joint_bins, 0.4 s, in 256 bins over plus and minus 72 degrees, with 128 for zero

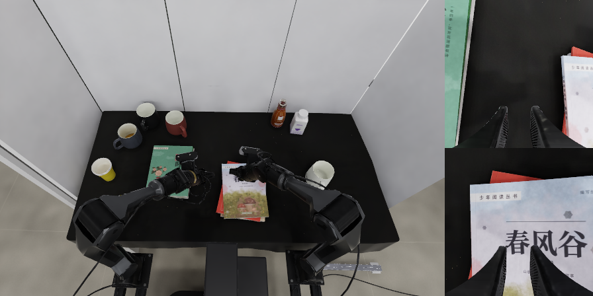R joints 36 94 -56 -1 31 39, 310 -91 73, 35 25 -90, 0 -96 -27, 19. L joints -41 94 -52 20 22 -61, 307 67 72, 47 -27 -84, -2 -96 29, 20. Camera -117 3 970, 52 -2 -85, -2 -100 1

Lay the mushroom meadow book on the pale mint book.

116 120 138 137 129 109 46 116 137 116 132 138 115 48
